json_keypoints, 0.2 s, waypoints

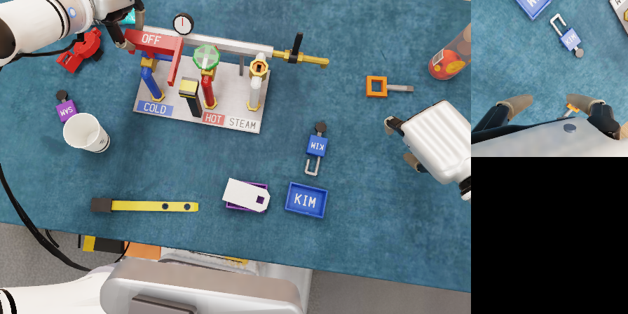R 321 -304 189, 15 14 -98, 72 67 20, 42, tips -3 66 126, -2 130 133, -9 86 77, -27 85 72, -46 91 69. L 446 189 196, -21 -24 -95, 98 -8 -20, 27, tips -2 71 134, 0 122 141, 10 86 85, 28 87 81, 46 93 78. Camera 127 -52 755, 22 4 -97, 15 -99 -1
{"right": {"points": [303.4, -321.0, 306.4, 299.1, -324.9, 182.7, 343.3, -283.6, 195.2], "thumb": [-3.5, 66.1, 126.4], "index": [-2.5, 129.7, 133.2], "middle": [-8.9, 86.1, 77.0], "ring": [-26.8, 85.4, 72.1], "little": [-45.8, 90.5, 68.9]}, "left": {"points": [471.6, 218.3, 309.1, 469.0, 187.2, 190.9, 423.1, 190.8, 200.3], "thumb": [-1.8, 70.7, 133.9], "index": [-0.1, 121.9, 141.4], "middle": [9.8, 86.1, 85.2], "ring": [27.7, 87.0, 80.6], "little": [46.3, 93.1, 77.9]}}

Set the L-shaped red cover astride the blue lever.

{"right": {"points": [303.5, -321.0, 306.7, 296.9, -327.2, 182.2, 346.0, -281.2, 196.2], "index": [-2.5, 129.6, 133.2]}, "left": {"points": [470.4, 218.6, 292.4, 455.6, 188.2, 176.8, 436.0, 189.5, 180.7], "thumb": [-1.8, 70.6, 134.0], "index": [-0.1, 121.8, 141.3]}}
